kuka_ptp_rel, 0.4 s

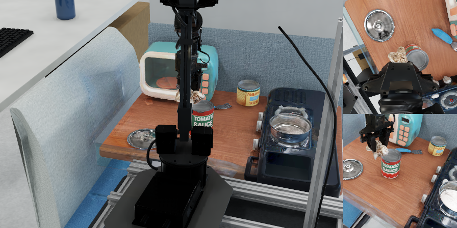R joints 14 3 28 1 58 -59, 273 71 139, 0 2 -100, 95 -31 -1, 25. Camera -763 -232 673, 83 28 -49, 32 -95 0

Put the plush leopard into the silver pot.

PTP_REL {A1 -22.36, A2 2.47, A3 -2.51, A4 2.97, A5 1.47, A6 -20.97}
GRIP(14.6)
